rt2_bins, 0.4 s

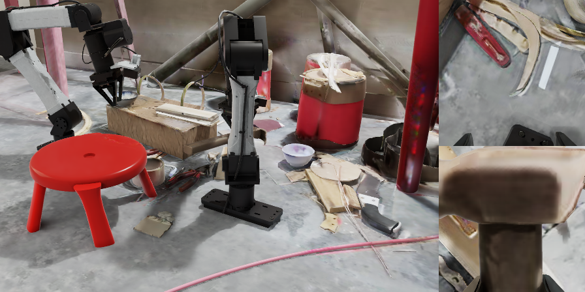R 230 -179 108, 12 -5 -99, -17 -99 3, 31. L 67 146 196, 11 -22 -97, -91 -42 0, 44. Camera -866 -771 603, 78 48 -40, 52 -85 0

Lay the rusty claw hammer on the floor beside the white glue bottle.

0 185 121 124 129 128 193 255 128 128 128 128 128 128 140
